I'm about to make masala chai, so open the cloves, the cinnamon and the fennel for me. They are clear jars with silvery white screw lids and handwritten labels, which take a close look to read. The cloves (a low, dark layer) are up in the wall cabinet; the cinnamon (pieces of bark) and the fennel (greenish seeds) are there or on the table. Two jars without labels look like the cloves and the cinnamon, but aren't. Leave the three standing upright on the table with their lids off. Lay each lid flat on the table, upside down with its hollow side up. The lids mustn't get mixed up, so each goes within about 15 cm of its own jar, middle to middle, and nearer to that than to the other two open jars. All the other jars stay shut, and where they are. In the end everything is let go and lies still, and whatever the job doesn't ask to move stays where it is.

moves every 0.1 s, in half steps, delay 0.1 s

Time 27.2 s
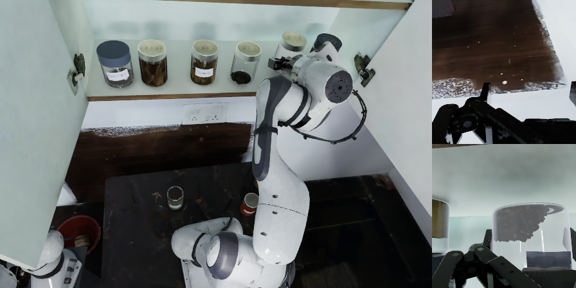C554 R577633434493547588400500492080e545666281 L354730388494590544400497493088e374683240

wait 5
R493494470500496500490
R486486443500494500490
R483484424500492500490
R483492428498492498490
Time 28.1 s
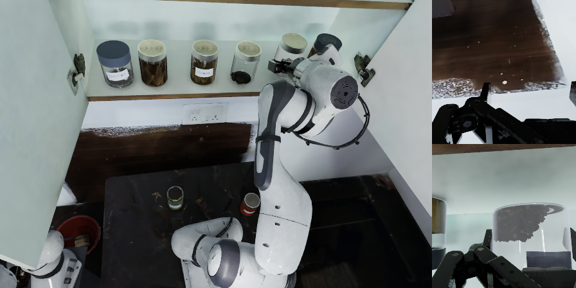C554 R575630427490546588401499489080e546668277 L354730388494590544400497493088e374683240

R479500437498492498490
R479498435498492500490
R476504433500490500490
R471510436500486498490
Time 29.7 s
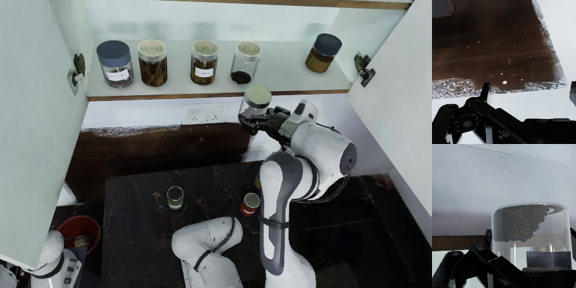C554 R546652388453547575415500447080e555698249 L354730388494590544400497493088e374683240

R461558493500482500490
R462556499500480500490
R461558501502480500490
R463558501502482500490
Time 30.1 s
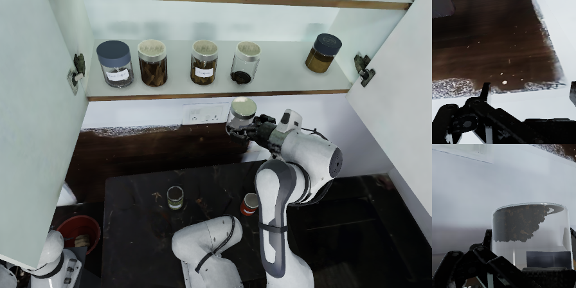C554 R538664387443547567424500435080e559705248 L354730388494590544400497493088e374683240

R463556501502482500490
R463558503500482500490
R464558508500482500490e504504501
R464556510500482500490e502500500
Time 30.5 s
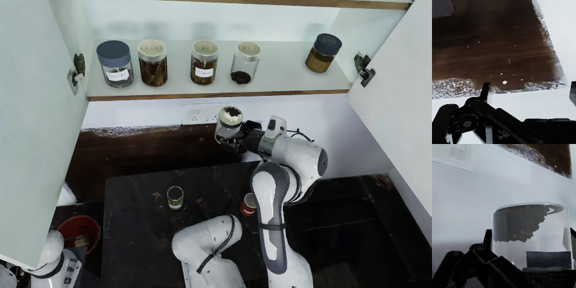C554 R530677388434547559434500425080e564710248 L354730388494590544400497493088e374683240

R466558508500482500490
R466558508500482500490
R466556510502482500490 Le490502498
R464556510502482500490e512494510 Le488502498
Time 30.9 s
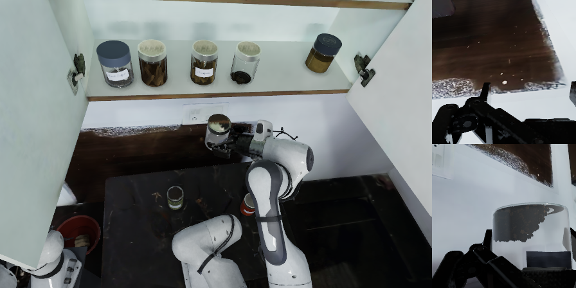C554 R522689390426547549445500417080e566711249 L354730388494590544400497493088e374683240

R465558512500482500490e508486510
R467558512500484500490
R467556514500482498490
R465556512502482500490
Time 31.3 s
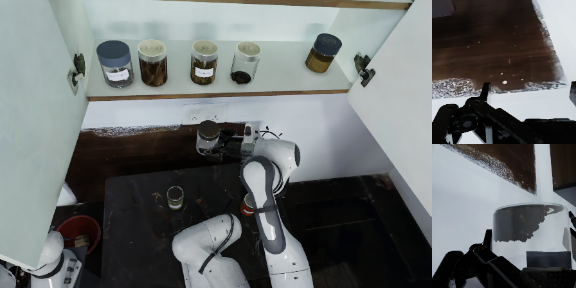C554 R514701391421547539456500410080e570709252 L354730388494590544400497493088e373683240

R467556514500482500490
R467558514500484500490e523478531
R467558512500482498490e521472532
R465556514500484500490
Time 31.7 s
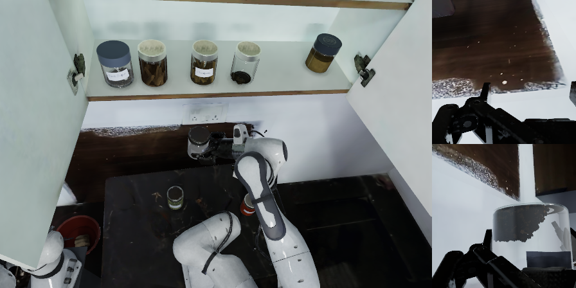C554 R506713393416547527469500405080e576707258 L354730388494590544400497493088e373683240

R465554512500482500490
R463556512502482500490
R465558512500484500490
R465558512500484500490 L524516502497516504500
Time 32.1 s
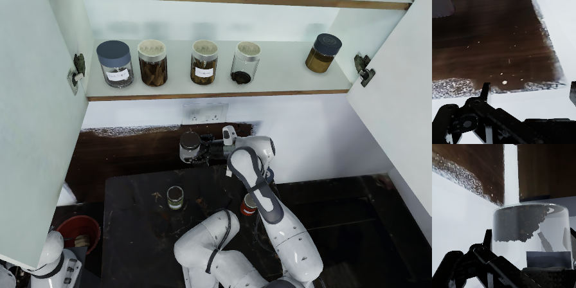C554 R498725395413547516482500402080e582702268 L354730388494590544400497493088e372683240

R466558510500484500490 L548530503495532507500
R466558510500484500490 L562540505493538507500
R464558510502484500490 L555536508495536507500
R464558510500484498490 L553536508493536507500
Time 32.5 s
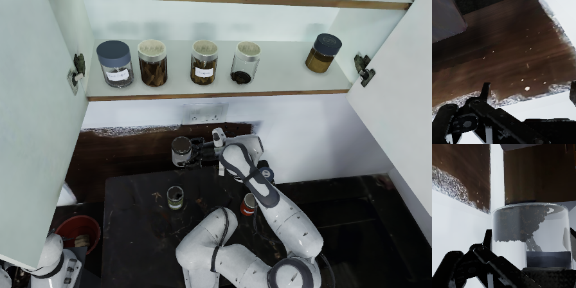C554 R490737396412547505494500400080e588698280 L363736388499591541401492515088e366683241

R464558510500486498490 L557536508493536507500
R464556510500486498490 L557536508493536507500
R464556508500486500490 L555536508495536507500
R464558506500486500490 L555538508495536507500
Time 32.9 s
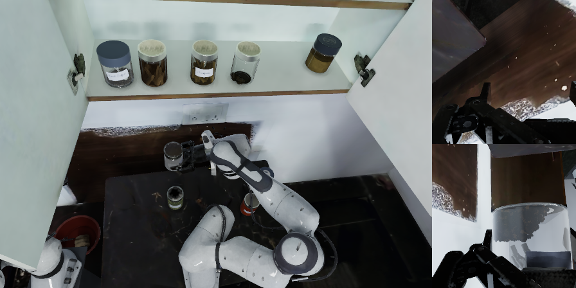C554 R482749397412547496505500400080e591693295 L376744388504594535410489542088e358679247

R464558508502486500490 L555536508495536507500
R462558505502486500490 L555536508493536507500
R462558505500486500490 L555536508493536507500
R462558505500486500490 L555536508493536507500
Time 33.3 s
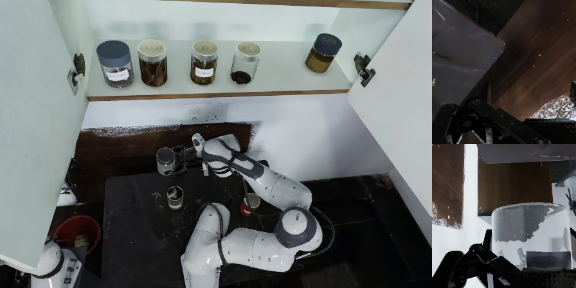C554 R473761397413547486515500401080e593692312 L387751389508596529426486565088e353673255

R462558505500488500490 L557536508493536507500
R463558503500488498490 L555536508493536507500
R465558502500488498490 L555534510493536507500
R463558503500488498490 L557536508493536507500
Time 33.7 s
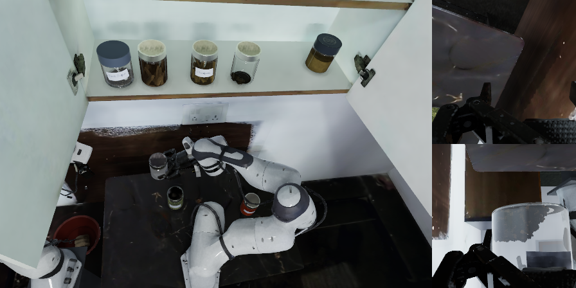C554 R465773397414547478525500403080e592693330 L399759390509597521447487584088e351666268

R463558503502490500490 L557536508493536505500
R461560501502490500490 L557536508493536505500
R461556501500490500490 L555536510493536507500
R463556501500490500490 L559536509493536507500
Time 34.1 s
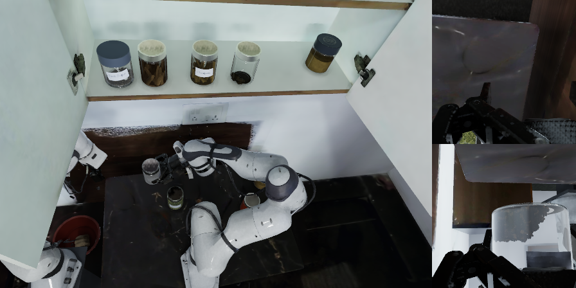C554 R456785396417547471533500405080e588696347 L411766390508599514473489596088e353660283

R463556503502490500490 L559536509493536507500
R461558501502490500490 L557536508493536507500
R461558501500492500490 L557536508493534507500
R461558501500492500490 L559536509493534507500
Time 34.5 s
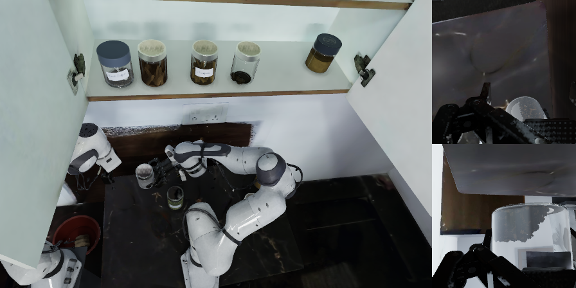C554 R448797394419547465540500408080e582703362 L423774391505600507500493600088e361656297

R464556499502492500490 L555536508493534505500
R481534503 L533522508495520503500
R485528503500496500490 L527522509498514502500
R489526502 L525522507498514502500
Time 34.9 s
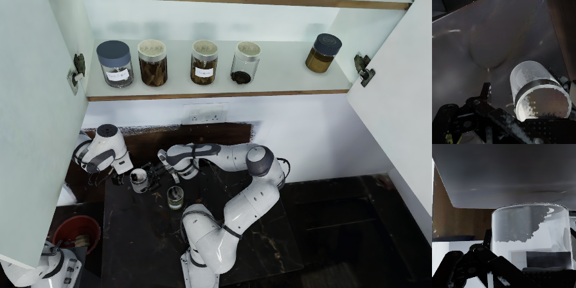C554 R441806394421547461544500410080e576710372 L432780392502600502520498598088e371656307

R482534499 L533528506498514502500
R483526503502498500490 L525520509498510502500
R495516503 L517514509
R501510506 L513514506
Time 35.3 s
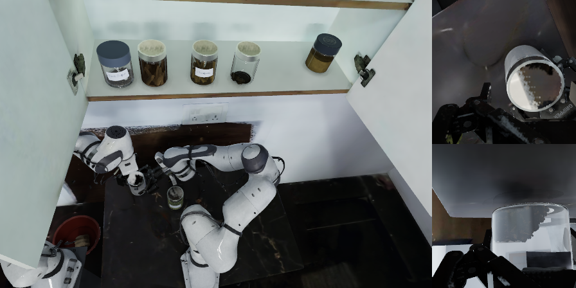C554 R438812393421547460545500411080e573714376 L437784393500600501528499596088e376656311

R502512502 L513516506
R497512504 L513514506500502500500
R497510504 L511512506
R497508504 L513514506
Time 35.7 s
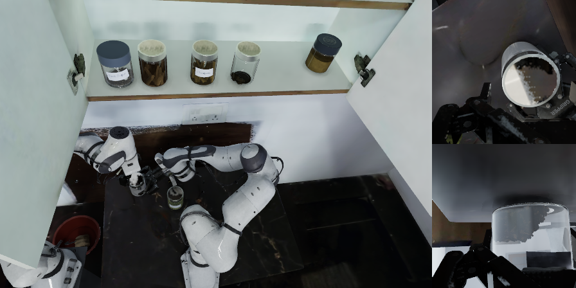C554 R437814392422547460546499411080e573715377 L439786394500600500529500596088e379656314

R499510504 L513514506498502500500
R501506506 L507510505
R503506507 L504504503
R503506505
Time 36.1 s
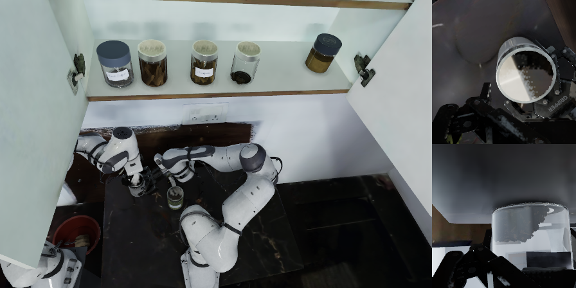C554 R436815392421547460546500411080e572716378 L440788395500600500530500595088e382657315

R503506505
R503506505
R503506505
R503506505
R503506505
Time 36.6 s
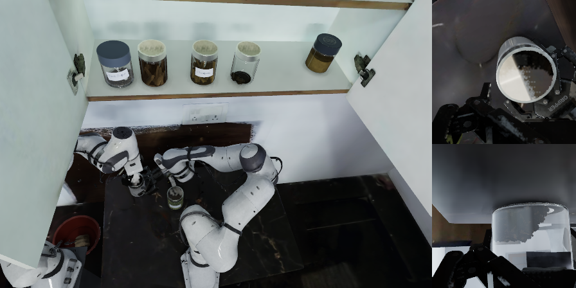C554 R436815392421547460546500411080e572716378 L440788395500600500530500595088e382657316

R503506505
R503506505
R503506505
R503506505
R503506505
R503506505
R503506505 L498520500
R503506505 L496538499
R505506505 L496534499
R503506505 L500524500
R503506505 L500518500
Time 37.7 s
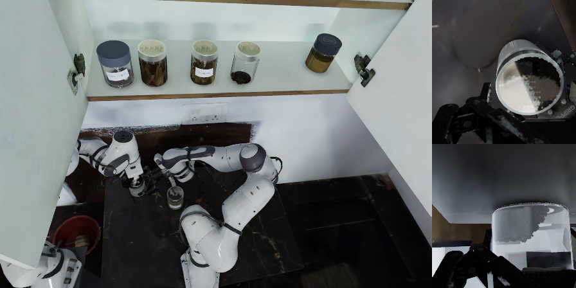C554 R436815392421547460546500411080e572716378 L440794395500600500530501595088e385658318

R503506505 L500520500
R503506505 L500518500
R503506505 L500512498
R503506505 L498510498
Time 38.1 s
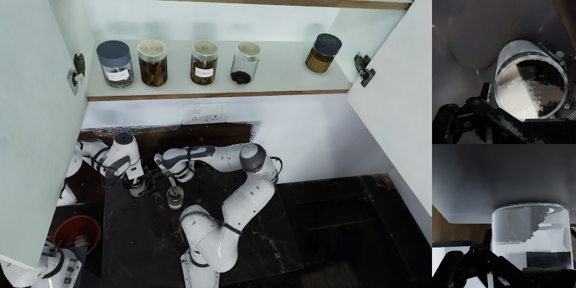C554 R436815392421547460546500411080e572716378 L440797395500600500530501595088e387659320

R503506505 L500508500
R503506505 L500500500500500498472
R505506505 L500500500500500498472
R505506505 L500500498500500500475
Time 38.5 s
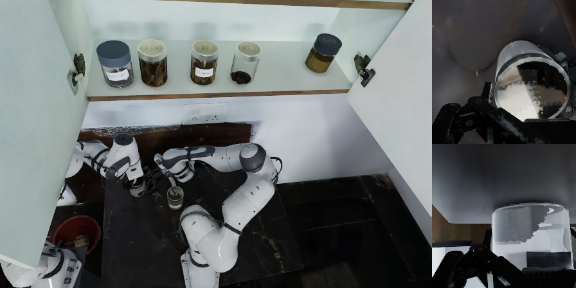C554 R436815392421547460546500411080e572716378 L440799395500600500530500595082e388659320

R504506503 L500500498502500500483
R504506503 L500500498500492500483
R504506503 L500500498500484500483
R504506503 L500500498500476500490
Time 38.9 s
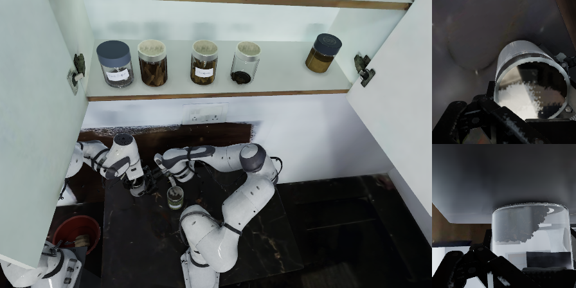C554 R437815392421547460546500411080e572716378 L440799395500600500527500596077e388659320

R503506505 L498500498500472500490
R503506505 L498500500500466500490
R503506505 L500500500500462500490
R503506505 L500500500502450500490
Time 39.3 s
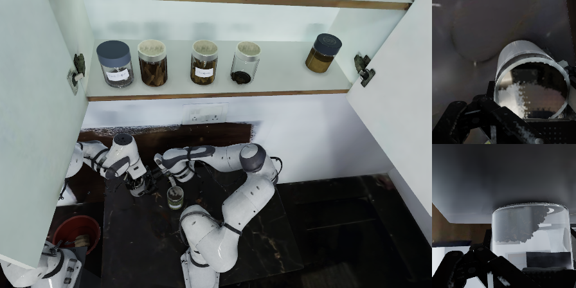C554 R436815392421547459546500411080e572716378 L440799395501600499505500600077e388659320

R504506503 L500500498502440502490
R504506503 L500500498502424502490
R504506503 L500500498500412500490
R504506503 L500500498500402500490
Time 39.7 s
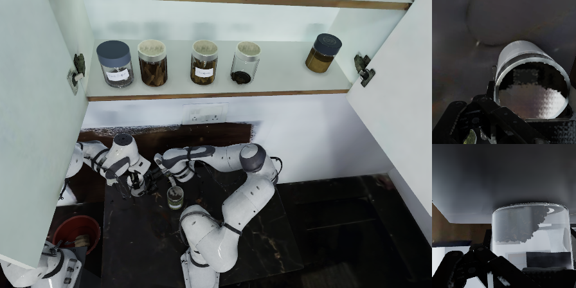C554 R436815392421547459546500411080e572716378 L440799395500600500455500589077e388659320

R504506503 L500500498500400500490
R504506503 L500498498502436502490
R504506503 L500500498502434502490
R504506503 L500500498500410500490
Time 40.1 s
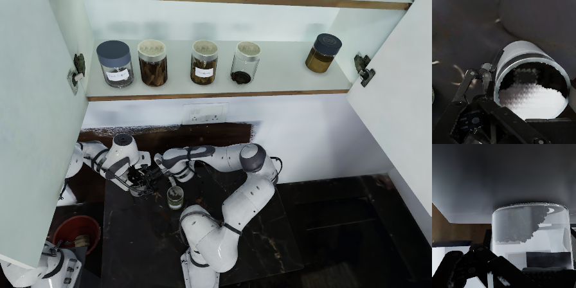C554 R436815392421547459546500411080e572716378 L440799395500600500411500546077e388659320

R504506503 L500500498500438500490
R504506503 L500496498502464500490
R504506503 L500492498502464500490
R504506503 L498492498500440500490
